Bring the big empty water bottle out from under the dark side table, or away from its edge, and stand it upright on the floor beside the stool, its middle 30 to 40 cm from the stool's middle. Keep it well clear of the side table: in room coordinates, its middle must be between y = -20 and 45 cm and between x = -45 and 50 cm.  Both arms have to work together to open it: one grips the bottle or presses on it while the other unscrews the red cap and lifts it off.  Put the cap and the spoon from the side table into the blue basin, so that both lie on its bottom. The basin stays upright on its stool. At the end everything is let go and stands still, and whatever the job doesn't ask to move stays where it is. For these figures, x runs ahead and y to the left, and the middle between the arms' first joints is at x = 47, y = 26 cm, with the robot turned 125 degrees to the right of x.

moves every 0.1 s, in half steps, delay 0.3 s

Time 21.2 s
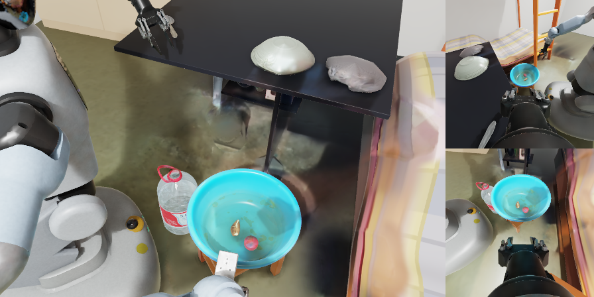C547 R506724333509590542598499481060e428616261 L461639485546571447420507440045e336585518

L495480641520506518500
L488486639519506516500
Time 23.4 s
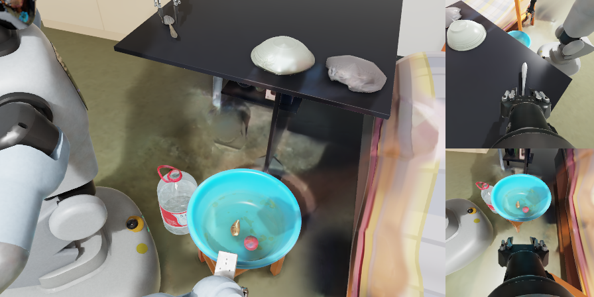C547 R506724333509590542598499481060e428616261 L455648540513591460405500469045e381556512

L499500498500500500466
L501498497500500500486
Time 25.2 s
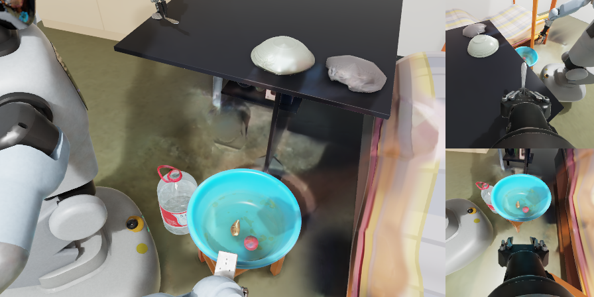C547 R506724333509590542598499481060e428616261 L454635522532581452419498442008e360549506

L514486349467464474493
L522502349469470473493e400560484
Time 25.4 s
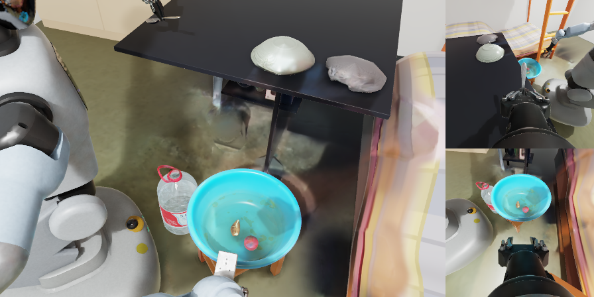C547 R506724333509590542598499481060e428616261 L455630510547572449430495429008e346549503

L529514348469474473493e429564499
L539528353471482474493
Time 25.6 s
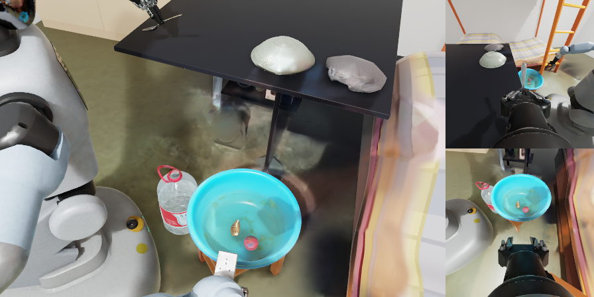C547 R506724333509590542598499481060e428616261 L457627497561561450441493419008e333552500

L545538357476486475493
L553550367479490478493
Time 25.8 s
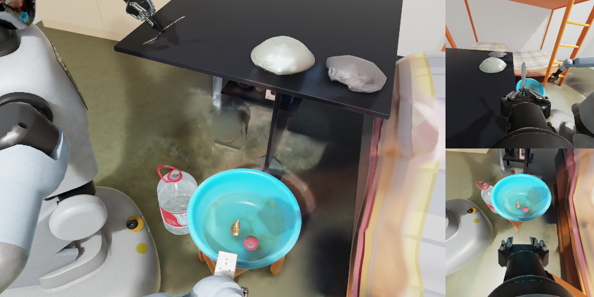C547 R506724333509590542598499481060e428616261 L460628484573549453451490414008e324558498

L552562372480496482493
L560566386484500485493
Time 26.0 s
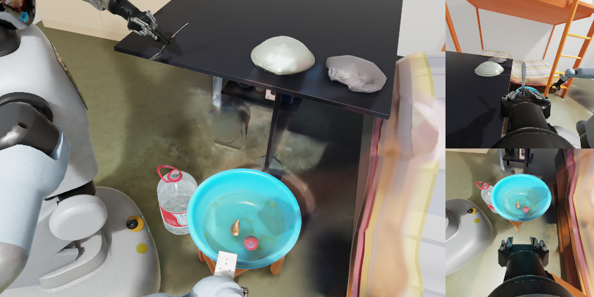C547 R506724333509590542598499481060e428616261 L466630471581538455456487411008e322565502

L564570397485500489493
L577572414487498488493e564838448
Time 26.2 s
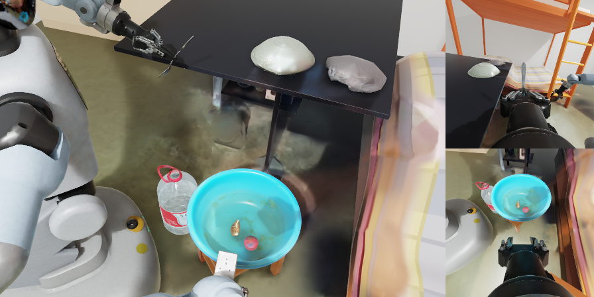C547 R506724333509590542598499481060e428616261 L471636459585529456458486410008e325580510

L582582416488502492493e585742432
L577592426495506498493
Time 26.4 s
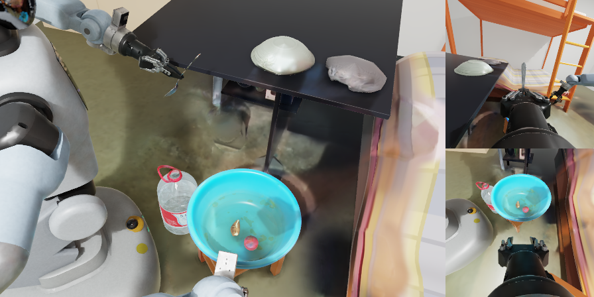C547 R506724333509590542598499481060e428616261 L477644449586524455457485411008e329611516

L575600438501508502493
L573608445504508505493
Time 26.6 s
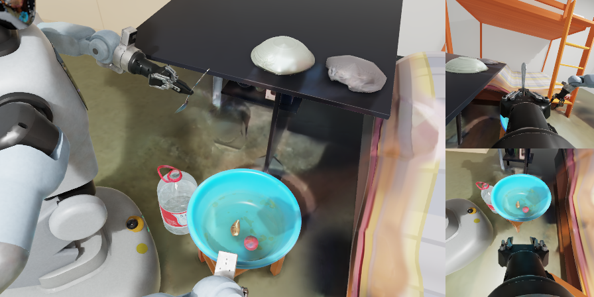C547 R506724333509590542598499481060e428616261 L484651440587519454457483411008e335642511

L571612450507508508493
L569618457511510511493
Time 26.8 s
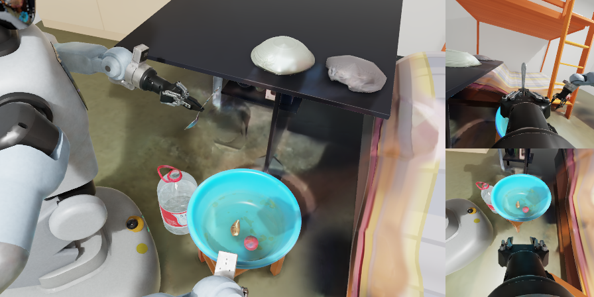C547 R506724333509590542598499481060e428616261 L492660432586518452454483413008e344657505

L569620461513512512493e585544464
L565624469516512515493e586534468
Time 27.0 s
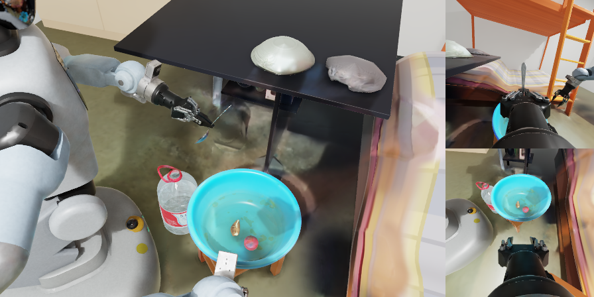C547 R506724333509590542598499481060e428616261 L499671427584520449452484414008e353664502

L563624470519510516493
L559628476522510518493
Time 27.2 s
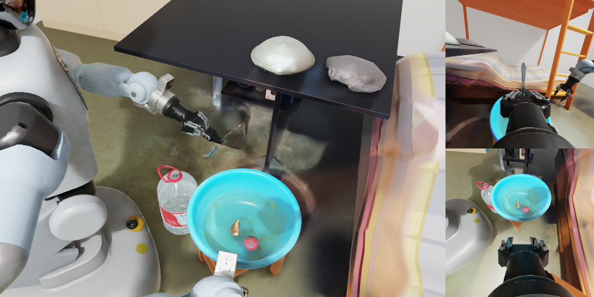C547 R506724333509590542598499481060e428616261 L504679423582524447449485415008e359668499

L555630477524512519493
L552634485527512520493
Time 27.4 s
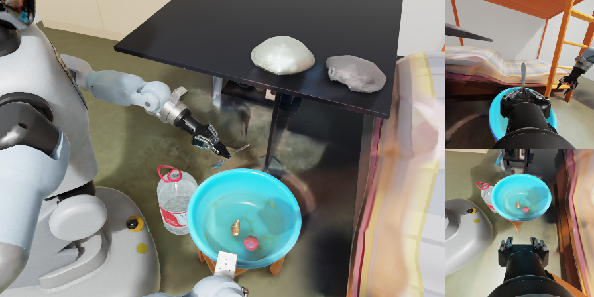C547 R506724333509590542598499481060e428616261 L511695418577533445446489417008e370672495

L550634486527512522493
L543638488526510522493
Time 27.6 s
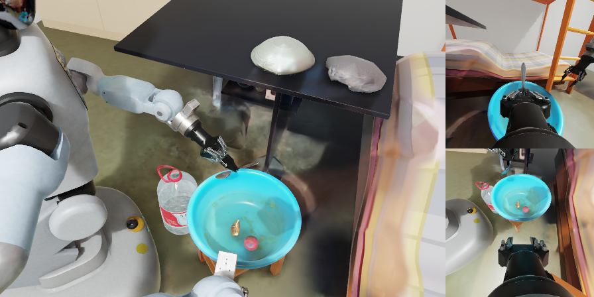C547 R506724333509590542598499481060e428616261 L517708415572542445443492418008e379673493

L540638492526508522493
L530630495522506518493
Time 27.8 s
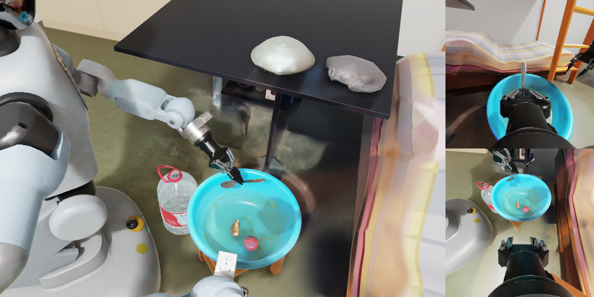C547 R506724333509590542598499481060e428616261 L522721413566552446439495421008e389673490

L526614496518504515493
L517596500512502510493
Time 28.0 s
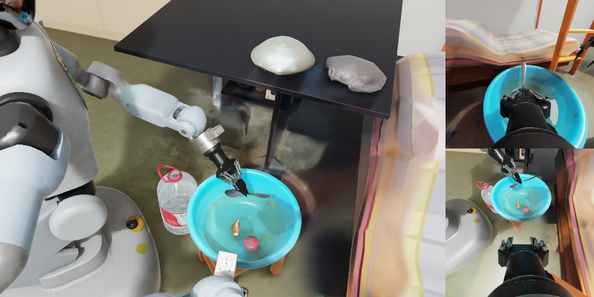C547 R506724333509590542598499481060e428616261 L526734411560561449437497423008e398673486

L516576498507502506493
L510552503
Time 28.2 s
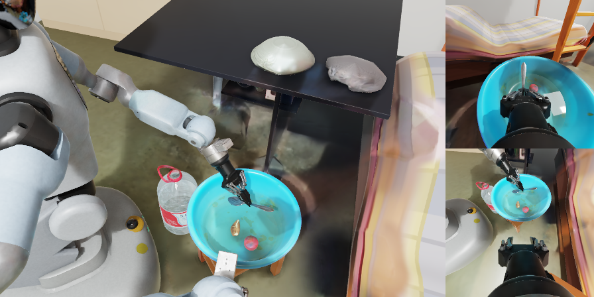C547 R506724333509590542598499481060e428616261 L529746410556568452435499424008e406672481

L506534504
L505516502502498499525
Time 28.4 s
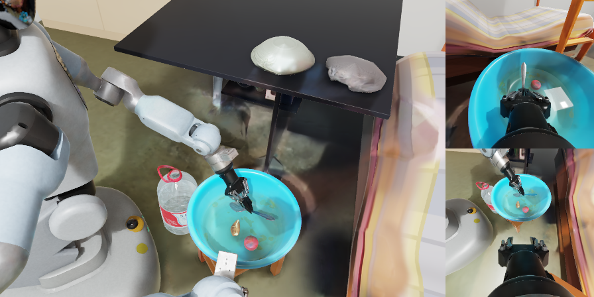C547 R506724333509590542598499481060e428616261 L530754410553571454434500425008e410672477

L501506497500500500525
L499502496500500500521e506494504
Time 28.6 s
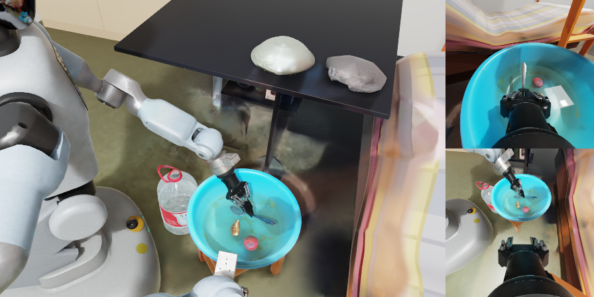C547 R506724333509590542598499481060e428616261 L531759410552572454434500425008e412672475

L499502498500500500507
hold
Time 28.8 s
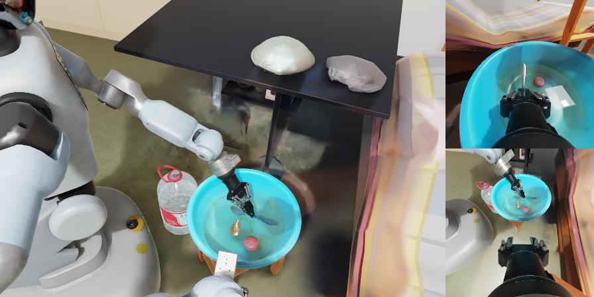C547 R506724333509590542598499481060e428616261 L532760410553572455435500424018e413672474

hold
hold
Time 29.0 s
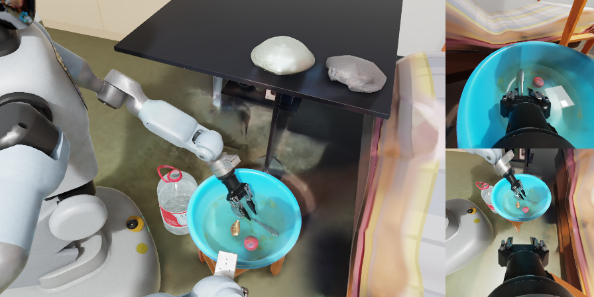C547 R506724333509590542598499481060e428616261 L531761410552572455435500424031e413672474

hold
hold
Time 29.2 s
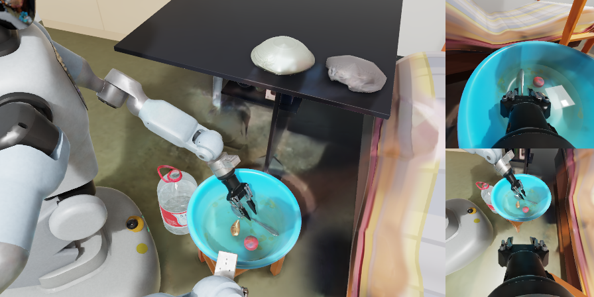C547 R506724333509590542598499481060e428616261 L532761410553572455435500424032e413672475

hold
hold
hold
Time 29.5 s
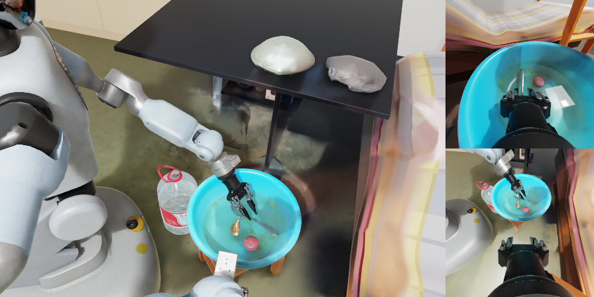C547 R506724333509590542598499481060e428616261 L532760410553572455435500424032e413672475

L496480501
L493462503497500499500
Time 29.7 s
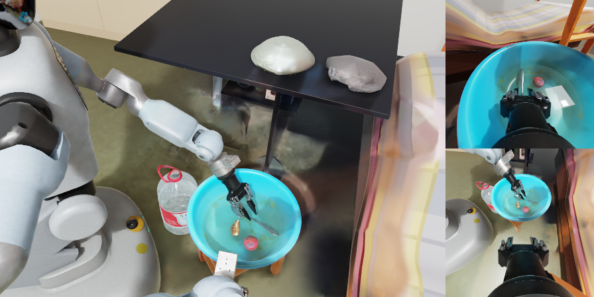C547 R506724333509590542598499481060e428616261 L532760410553572455435500424032e413672475

L487432500495498493500
L483416500495496491500
L464402496491490486500
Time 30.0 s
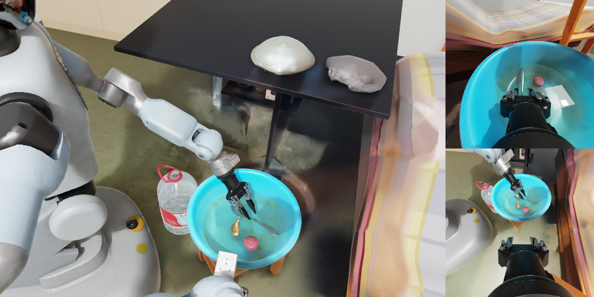C547 R506724333509590542598499481060e428616261 L531759410552572455435500424032e412671476

L451392495487484483500
L436394494485482482500
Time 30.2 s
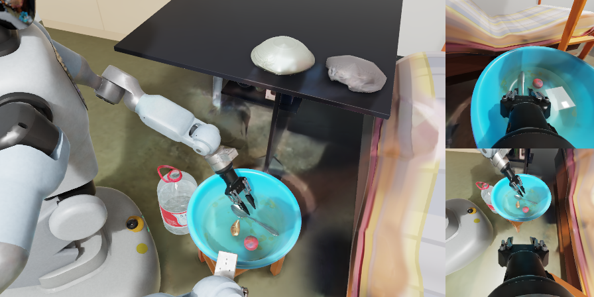C547 R506724333509590542598499481060e428616261 L530752412555571455436501423032e409671480

L433390493484480480500e394514531
L440404495487482483500e410506523
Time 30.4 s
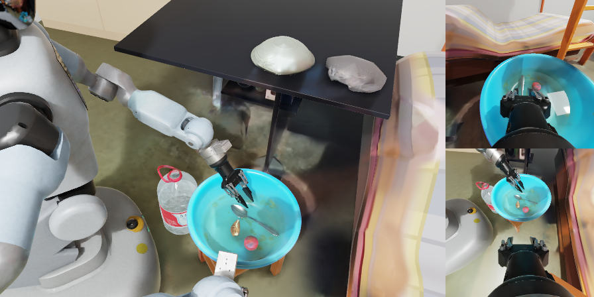C547 R506724333509590542598499481060e428616261 L527743413561567457440502420032e401673484

L448416492491486486500
L461434493491488488500
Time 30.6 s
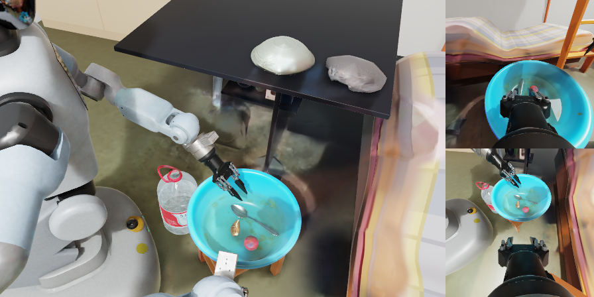C547 R506724333509590542598499481060e428616261 L521733414568561459447502415032e391674488

L466450496493490492500
L482474496494496496500e480496510
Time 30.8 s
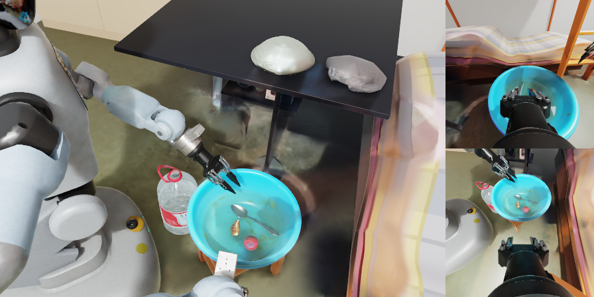C547 R506724333509590542598499481060e428616261 L516724415574555461452502412032e382675490

L493488494e497492510
hold
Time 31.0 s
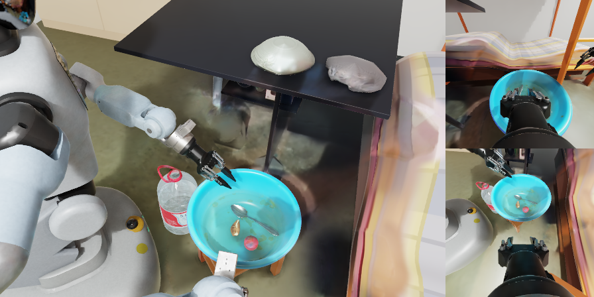C547 R506724333509590542598499481060e428616261 L512718415577552463456501410032e377676490

hold
hold
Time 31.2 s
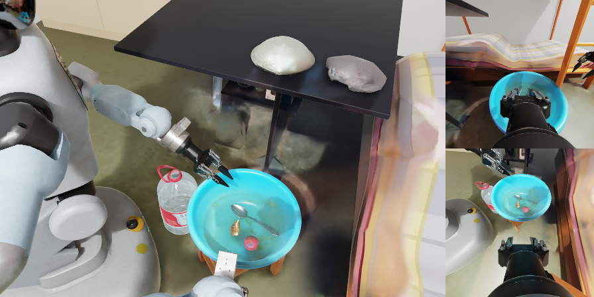C547 R506724333509590542598499481060e428616261 L511716414578550463457500410032e375676491

hold
hold
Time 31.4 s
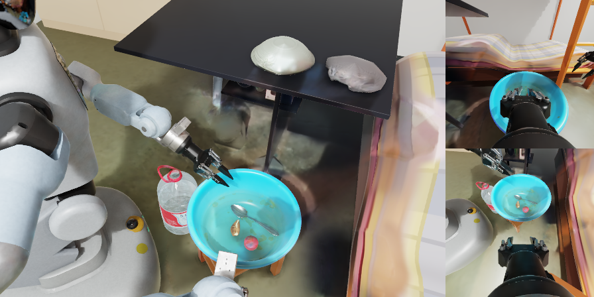C547 R506724333509590542598499481060e428616261 L511716414578550463457500410032e375675491

hold
hold
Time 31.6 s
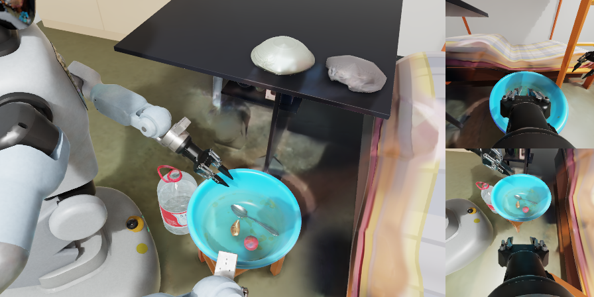C547 R506724333509590542598499481060e428616261 L511716414578550463457500410032e375675491

hold
hold
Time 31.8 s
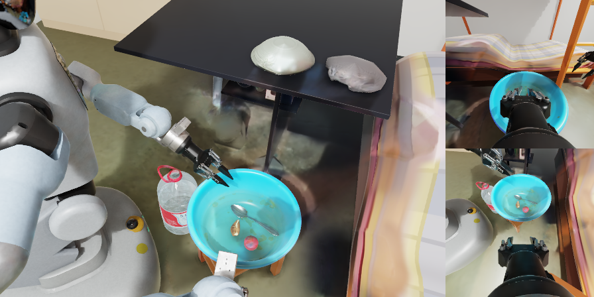C547 R506724333509590542598499481060e428616261 L511716414578550463457500410032e375675491

hold
hold
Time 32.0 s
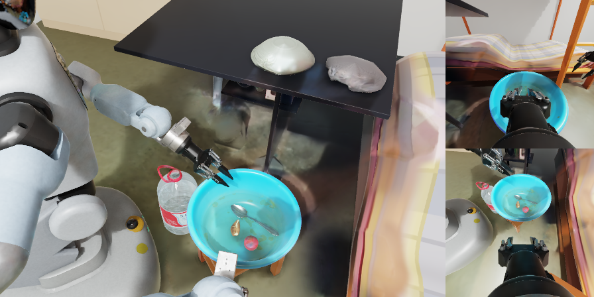C547 R506724333509590542598499481060e428616261 L511716414578550463457500410032e375675491

hold
hold
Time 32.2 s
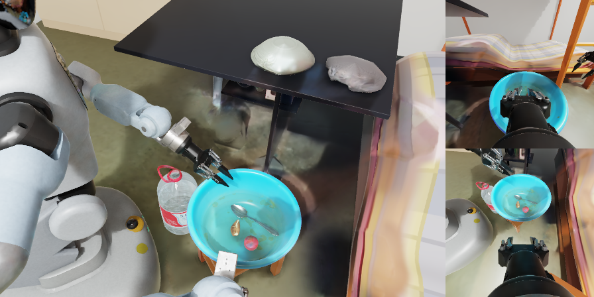C547 R506724333509590542598499481060e428616261 L511716414578550463457500410032e375675491

done
